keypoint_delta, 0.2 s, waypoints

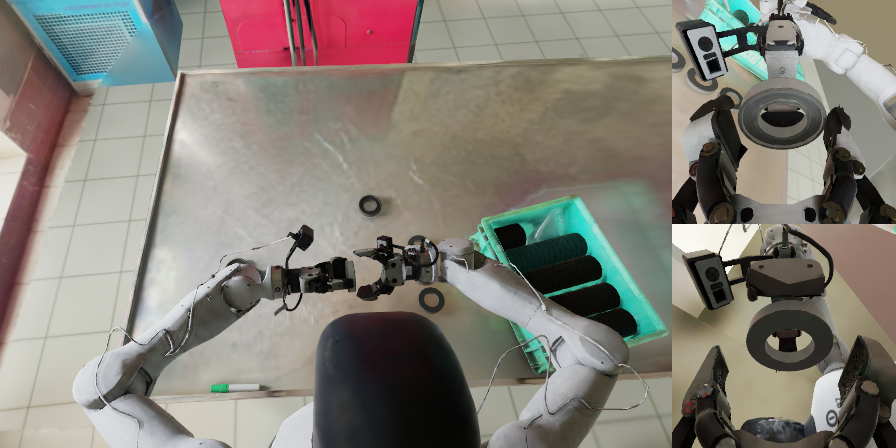R 39 863 328, -99 0 -12, 8 71 -70, 101. L 22 863 325, 99 0 11, 8 -72 -69, 73. Camera 1096, -1 88 47, 100 1 0

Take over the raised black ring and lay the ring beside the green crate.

R494500500499497503501503497 L504499502499508509501488491
